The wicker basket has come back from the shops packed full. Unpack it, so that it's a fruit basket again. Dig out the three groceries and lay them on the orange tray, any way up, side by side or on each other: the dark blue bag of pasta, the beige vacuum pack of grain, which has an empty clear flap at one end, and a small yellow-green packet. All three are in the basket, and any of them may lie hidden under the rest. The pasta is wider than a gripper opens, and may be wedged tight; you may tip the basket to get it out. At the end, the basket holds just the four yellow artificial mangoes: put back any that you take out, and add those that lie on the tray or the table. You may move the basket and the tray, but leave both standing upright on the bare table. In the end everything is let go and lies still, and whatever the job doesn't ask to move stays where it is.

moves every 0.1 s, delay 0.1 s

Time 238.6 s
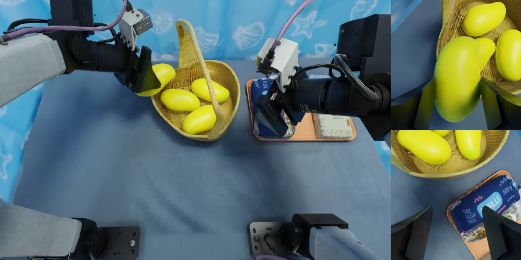C567 R540600307444569546553487584069 L479609334573558537557479420059

L534476484512517489490
L533481482511518489490
L533484482512518489490
L531491482512517491490
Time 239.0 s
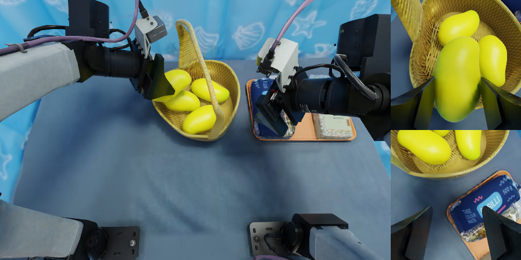C567 R540600307444569546553487584069 L489610328582551528543478413059

L527497483511515492490
L517500489510510494490
L510501494509507496490
L507501497508505497490
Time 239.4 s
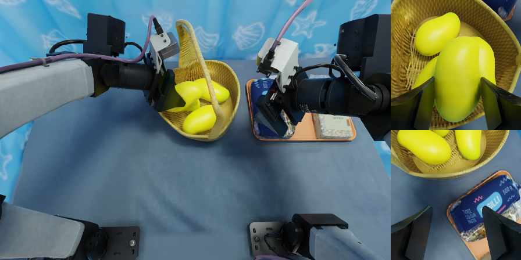C567 R540600307444569546553487584069 L495615323585548521535479409060

L507500498508505497490
L507501497507504497490
L506501497506504497490
L505500498505504498490
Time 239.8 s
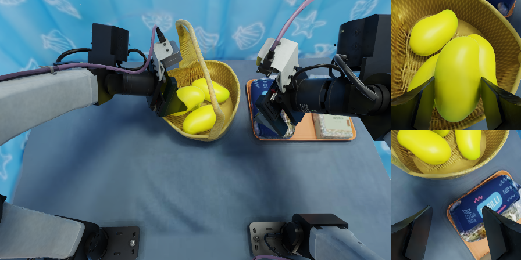C567 R540600307444569546553487584069 L496617322586546521533481407060

L504501498504503498490
L503502497503503499490
L502503495502503499490
L501503494500502499490
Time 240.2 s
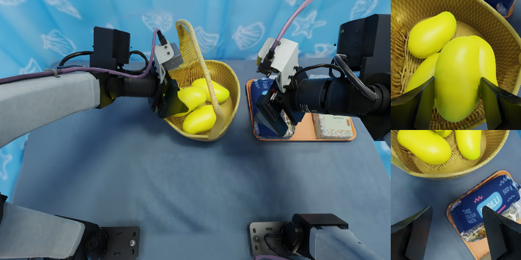C567 R540600307444569546553487584069 L497618321587546521532482407060

L501500496501502499517
L501499498502502499517
L501498499502502499515
L501497499502502499500
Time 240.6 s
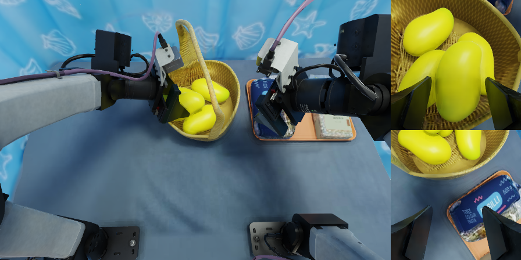C567 R540600307444569546553487584069 L497619320587546520532480407075

L501497499503502499500
L501497499503502499500
L501497499
L501495500
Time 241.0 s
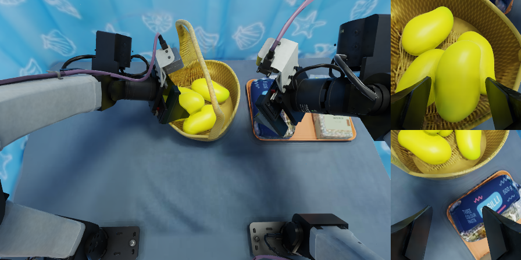C567 R540600307444569546553487584069 L496619320587546520531481407075

L501495500
L501495499
L501496500
L501496500
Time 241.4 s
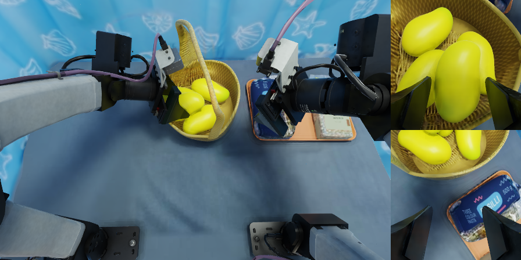C567 R540600307444569546553487584069 L497619320587545519530482406075

L500496500
L500497500
L500497500
L500498500
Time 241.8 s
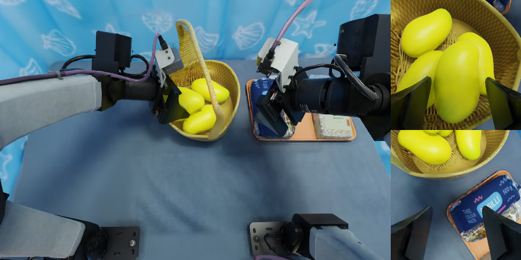C567 R540600307444569546553487584069 L497618320587545519530482406075

L500498500
L500498500
L500498500
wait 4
R504502491497502499517 L495495493496500501500
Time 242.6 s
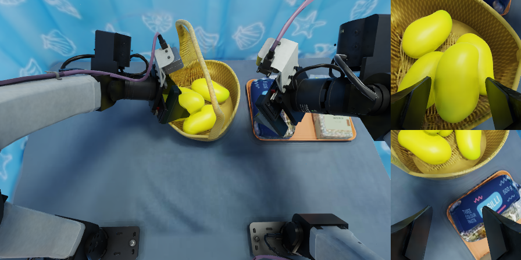C567 R540600307444569546553487584069 L497618320587545519530483406075

R507503481494505498517 L490489486493501501500
R510502474493507498510 L482478482492501501500
R511503471492509497500 L476470482492502500500
R510507477492508498500 L479475488493501500500
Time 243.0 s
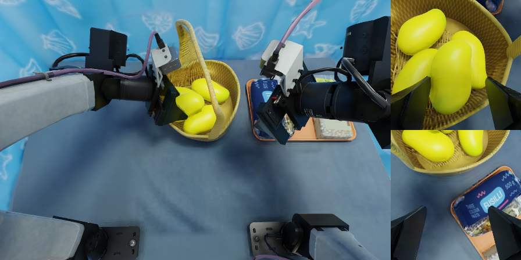C567 R542598302446569548556487582086 L493611317587545518529481406075

R510510477491508498500 L476476488494501501500
R511511476491509498500 L472479485494500502500
R510509475491509497500 L468477486495499502500
R509507477493508497500 L463478487497497504511
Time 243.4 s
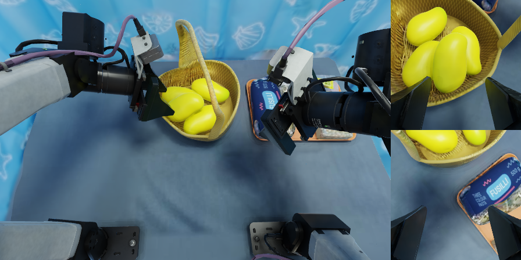C567 R544597297449571548561490579086 L485605316586546519531481407075

R509507479493508497500 L461481487498497506511
R509508481493507498500 L461486486498496507507
R508509484493506498500 L471492487497497506500
R507509486494505498500 L474495487496497506500
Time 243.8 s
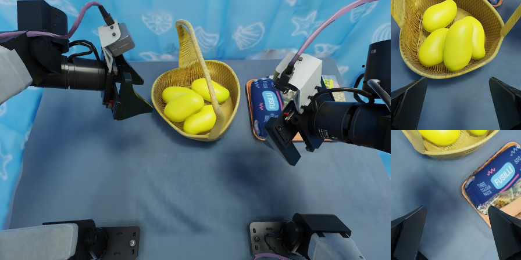C567 R545596293453573549564491576086 L474600315584549525536485408086

R506509488494505498500 L476497489496497507500
R506508489495505498500 L474497492497496507500
R506508490495504498500 L477497492497496507500
R506508491495504498500 L480497492497497506500
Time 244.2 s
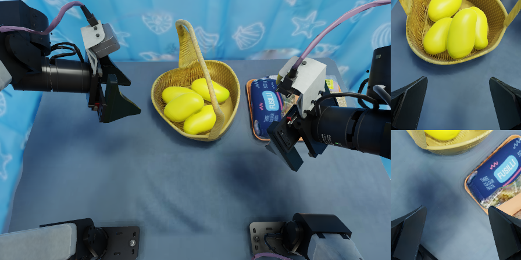C567 R546596290454574549566492575086 L468599314581552528540487409086

R506508492496504498500 L483498493497497506500
R505507494497504498500 L485497494497497505500
R505506495497503499500 L485497495497497505500
R505507495497503499500 L485496496498497504500
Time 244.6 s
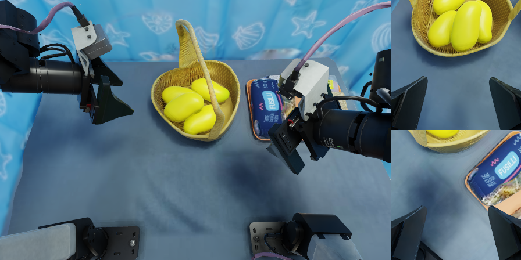C567 R546596289455574550567491574086 L464598313579554531542490410086

R504507496497503499500 L485496497498497504500
R503506496497502499500 L488497496498498504500
R502506496497502499500 L492497496497499503500
R502507496497502499500 L494497495496499503500
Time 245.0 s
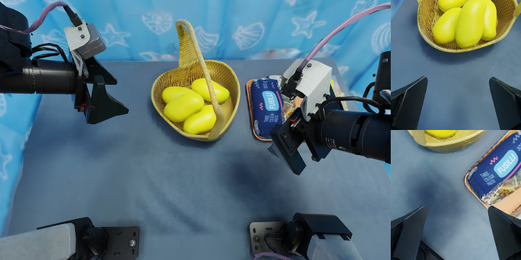C567 R547596289455574550568492573086 L462598314578554533543492410086

R503507497497502499500 L494498495496499502500
R503507497497502499500 L494498495496498502500
R503507497497502499500 L494499495496498502500
R502507497497501499500 L495499495496499502500
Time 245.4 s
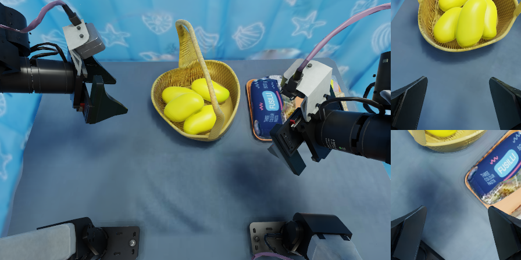C567 R547596289456574550569492572086 L461598314577555533544492411086

R502505498 L497500495496499501500
R501503499 L499501496497500501500
L500502497
hold
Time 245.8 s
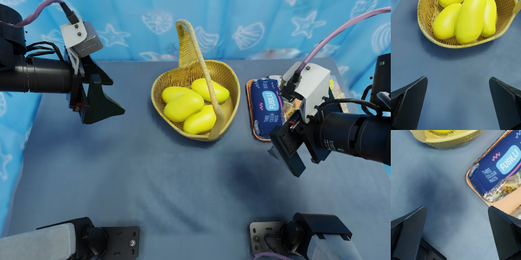C567 R547597288457576549569493572086 L461597312576557532545490411086

hold
hold
hold
hold
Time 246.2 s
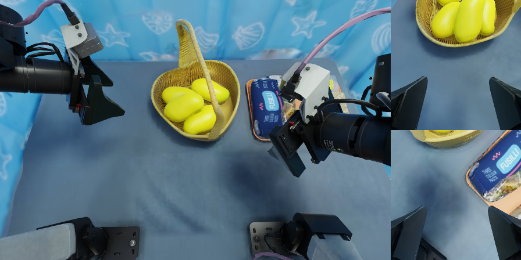C567 R547597288457576549569493572086 L461597312576557532545490411086

hold
hold
hold
hold
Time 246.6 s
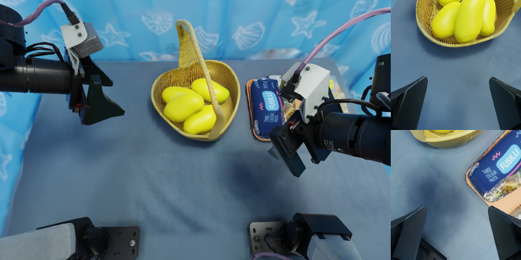C567 R547597288457576549569493572086 L461597312576557532545490411086

hold
hold
hold
hold
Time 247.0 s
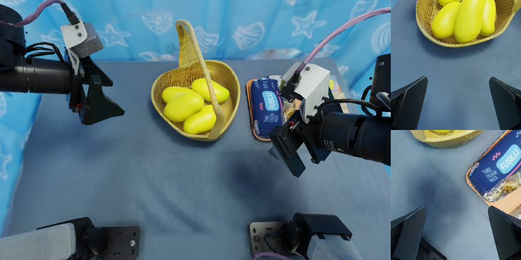C567 R547597288457576549569493572086 L461597312576557532545490411086

hold
hold
hold
hold
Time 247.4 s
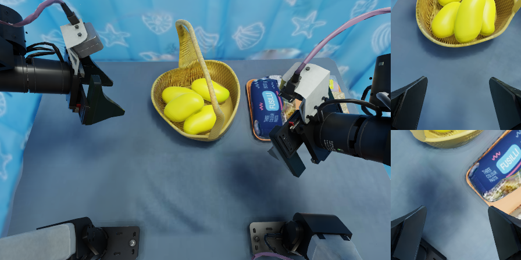C567 R547597288457576549569493572086 L461597312576557532545490411086

done
